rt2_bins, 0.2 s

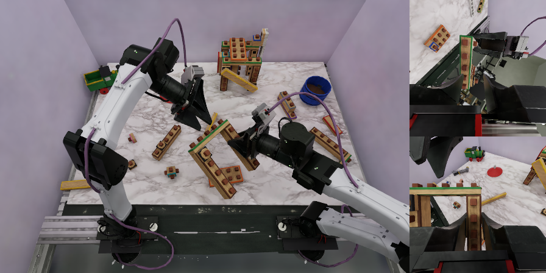R 228 -49 223, 60 76 -25, 73 -65 -21, 31. L 240 49 302, -22 -80 -56, -12 -55 83, 50. Camera -107 49 848, 48 -1 -88, -1 -100 0

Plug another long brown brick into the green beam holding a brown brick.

0 140 119 120 120 130 115 255 128 128 128 128 128 128 108
